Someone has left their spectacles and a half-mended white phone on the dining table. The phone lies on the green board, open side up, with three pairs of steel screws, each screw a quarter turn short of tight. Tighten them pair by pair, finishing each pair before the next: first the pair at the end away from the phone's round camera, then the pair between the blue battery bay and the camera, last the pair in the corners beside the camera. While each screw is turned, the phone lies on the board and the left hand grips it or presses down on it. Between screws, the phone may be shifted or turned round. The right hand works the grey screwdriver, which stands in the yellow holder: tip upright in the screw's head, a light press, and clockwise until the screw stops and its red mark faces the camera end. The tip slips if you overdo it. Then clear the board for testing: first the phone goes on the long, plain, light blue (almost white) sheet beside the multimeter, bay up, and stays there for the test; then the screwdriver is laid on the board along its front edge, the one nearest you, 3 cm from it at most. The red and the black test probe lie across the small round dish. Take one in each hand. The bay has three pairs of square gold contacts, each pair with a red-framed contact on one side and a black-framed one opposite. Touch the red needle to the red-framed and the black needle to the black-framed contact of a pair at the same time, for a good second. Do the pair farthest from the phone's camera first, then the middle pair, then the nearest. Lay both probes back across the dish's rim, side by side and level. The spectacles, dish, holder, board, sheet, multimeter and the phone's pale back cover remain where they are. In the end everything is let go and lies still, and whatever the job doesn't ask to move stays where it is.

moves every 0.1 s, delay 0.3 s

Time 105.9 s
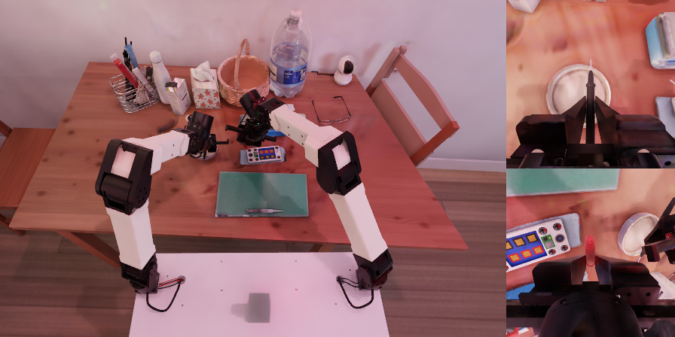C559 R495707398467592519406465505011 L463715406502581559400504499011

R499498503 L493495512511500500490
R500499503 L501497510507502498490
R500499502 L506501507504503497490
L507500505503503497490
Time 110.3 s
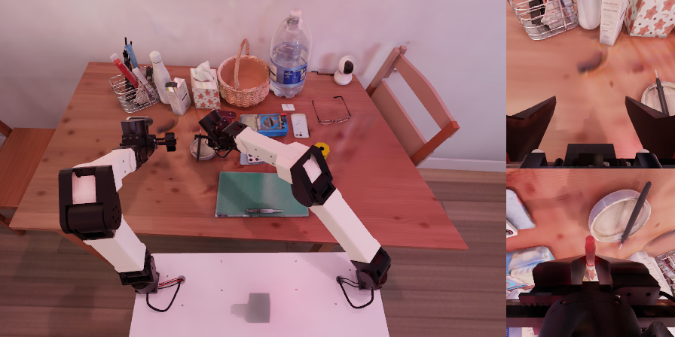C559 R473710405484578560402480500011 L422703403498568574400501496087

R489510503508502496490 L501502498
R499512504504501498490 L501502498
R502513502
R500512502
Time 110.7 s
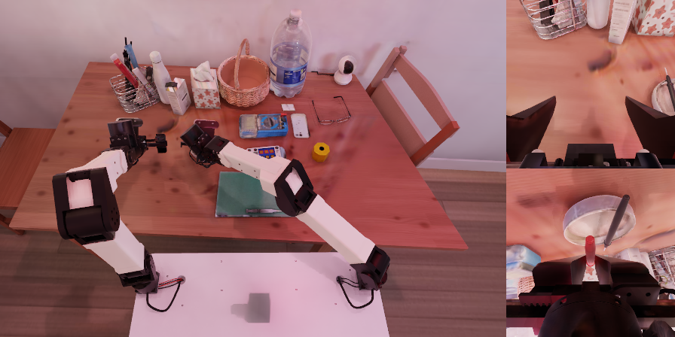C559 R463715406491567574401486500011 L417703401498568573400501497087

R499507502501500500506
R499509501
R501510501500500499507
R501506501
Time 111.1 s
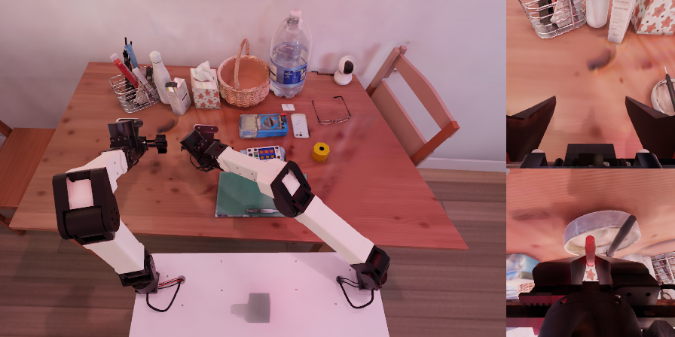C559 R463719407492565575401487500011 L417703401499568573400501497087

R500502501501500500514
hold
R500500501500500499496
R501500500500500499490
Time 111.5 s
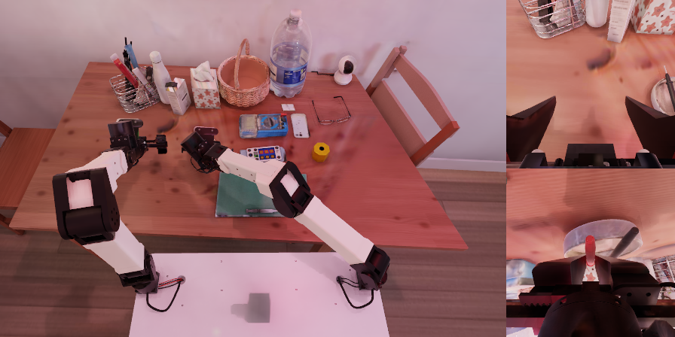C559 R463722407492565575401487500013 L417703401499568573400501497087

R501502500500500499494
R501502500
hold
hold
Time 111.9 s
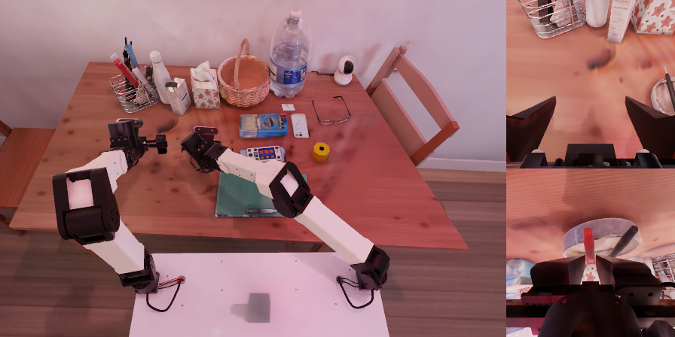C559 R463722407492565575401487500014 L417703401499568573400501497087

R500499500500500500505
R500500500500500500505
hold
hold
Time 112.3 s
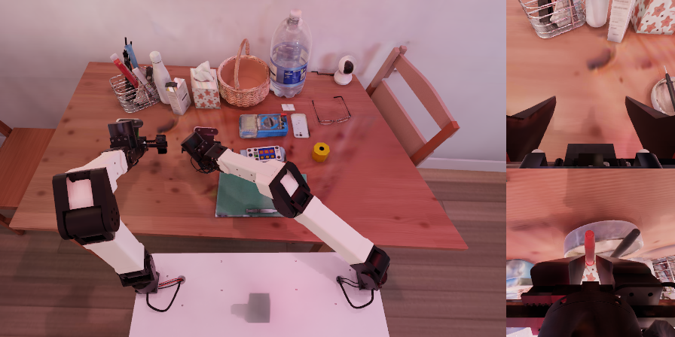C559 R463722407492565575401488500014 L417703401499568573400501497087

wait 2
R500494500
R500488500
R501478500
R501471500
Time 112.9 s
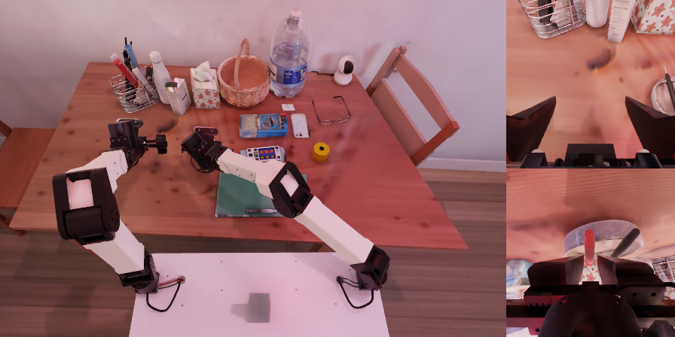C559 R463722407492565575401488500018 L417703401499568573400501497087

R507470495500500500522
R513476489500500500522
R515478487501500501534
R512478489501500502523
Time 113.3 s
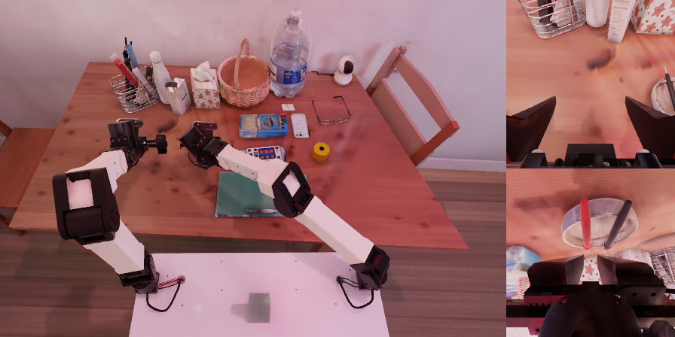C559 R464715407492565575401488500022 L417703401499568573400501497087

R509481490501500502512
R507486491
R504491493
R503491494500500501507
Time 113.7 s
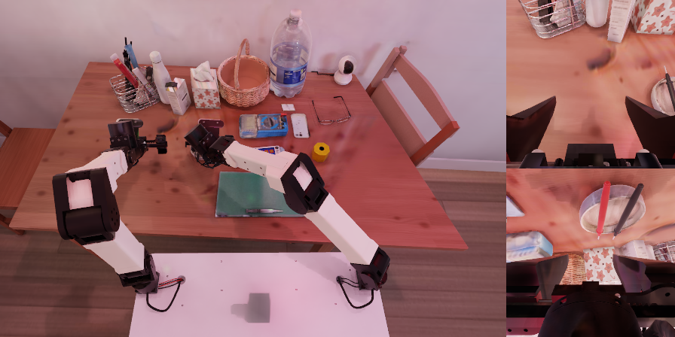C559 R470708403493565575401489500060 L417703401499568573400501497087

R503491495500500501507
R504491495
R504492495
R503492495
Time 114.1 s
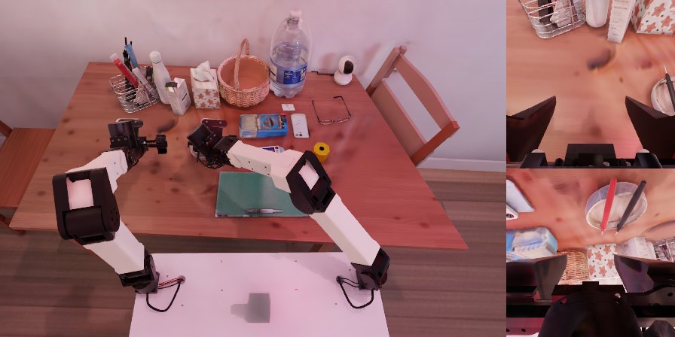C559 R472705400493565575401489500064 L417703401499568573400501497087

R502492495
R502493496
R500495497
R499496498
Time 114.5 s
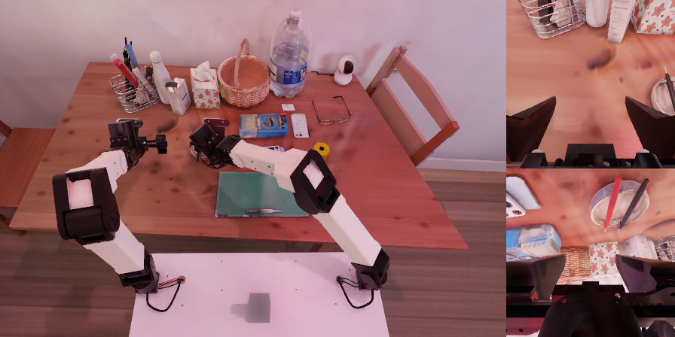C559 R474703399493566575401489500066 L417703401499568573400501497087

R499497498
R499497499
R498496499
R498496499
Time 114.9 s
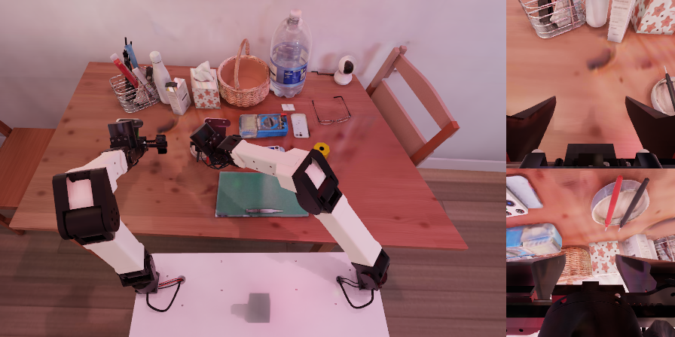C559 R474702398493566575401489500066 L417703401499568573400501497087

R499497499
R499498499
hold
hold
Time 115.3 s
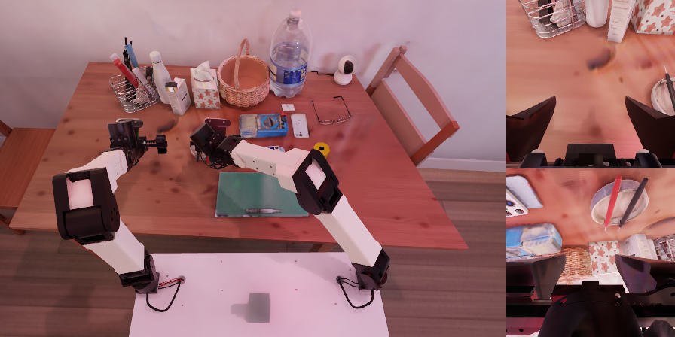C559 R474701398493565575401488500066 L417703401499568573400501497087

hold
hold
hold
hold
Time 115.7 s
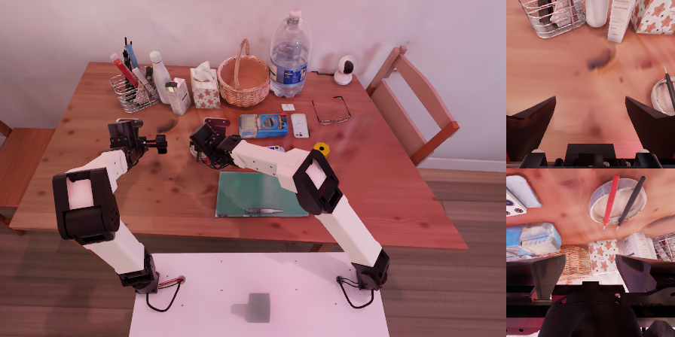C559 R474701398492565575401488500066 L417703401499568573400501497087

hold
hold
hold
hold
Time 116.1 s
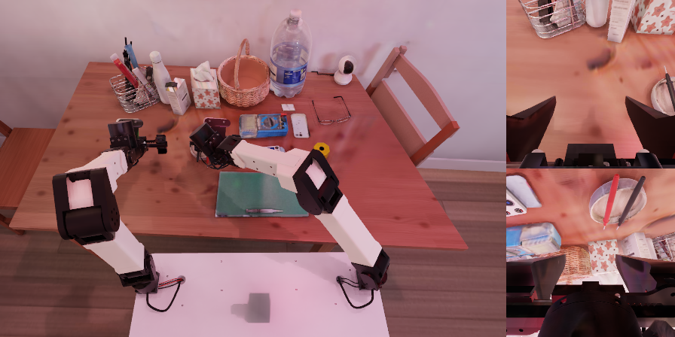C559 R474701398492565575401488500066 L417703401499568573400501497087

hold
hold
hold
hold
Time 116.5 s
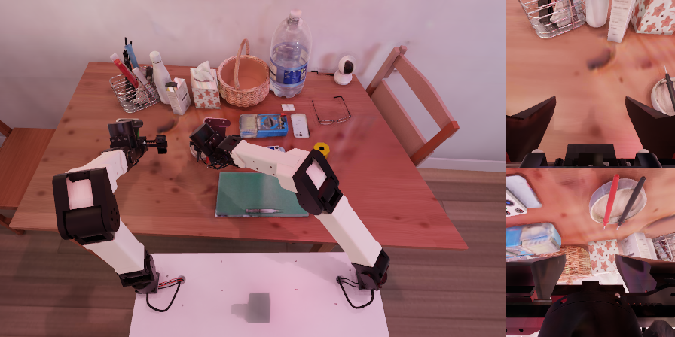C559 R474701398492565575401488500066 L417703401499568573400501497087

done
